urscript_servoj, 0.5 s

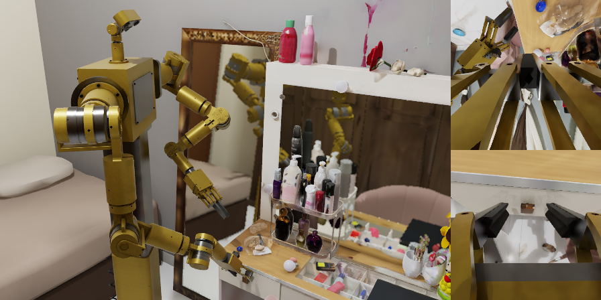R joints -90 85 87 -62 47 40 -76, 415 -97 79, 32 54 -78, 89 -45 5, 60. L joints 27 89 58 -108 8 92 44, 328 25 287, 68 -47 -57, 57 82 0, 0. Camera 479 -1436 1104, -9 93 -34, 99 10 0
servoj([-1.5784, 1.4800, 1.5202, -1.0863, 0.8195, 0.6923, -1.3270]) # right
rq_move(86) # right
servoj([0.4774, 1.5589, 1.0078, -1.8894, 0.1426, 1.6046, 0.7758]) # left
rq_move(255) # left

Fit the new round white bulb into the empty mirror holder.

servoj([-1.5806, 1.3782, 1.3187, -1.3240, 0.4534, 0.7295, -0.8299]) # right
rq_move(87) # right
rq_move(254) # left
